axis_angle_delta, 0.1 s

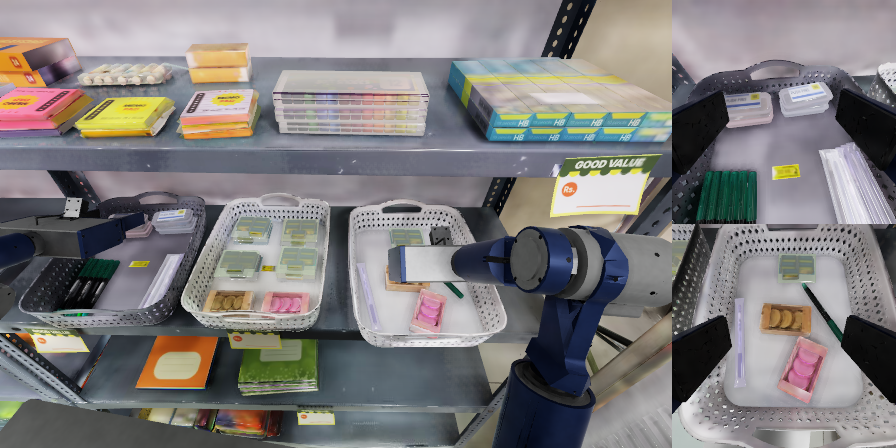R 494 -82 136, 64 11 -76, 17 -99 -1, 86. L 534 527 129, 88 7 -47, 8 -100 0, 86. Base. Head 10 42. Camera 115 11 551, 74 11 -67, 15 -99 0

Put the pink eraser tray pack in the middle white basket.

right position: -0.1 -0.5 -1.1; rotation: -0.11 0.39 -0.92 3.5; gripper: 6.8
left position: 0.0 0.0 0.0; rotation: 0.70 -0.32 -0.64 0.1
base: 0.0 0.0 0.0
head: 0.0 -0.1
